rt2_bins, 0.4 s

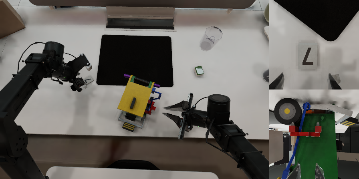R 300 -118 116, 27 87 -42, -96 29 0, 20. L 451 248 50, 20 -28 -94, -80 -60 1, 53. Camera 143 -4 756, 35 1 -94, 4 -100 0

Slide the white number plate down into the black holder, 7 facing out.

0 128 128 128 128 128 128 199 132 125 111 128 128 128 101
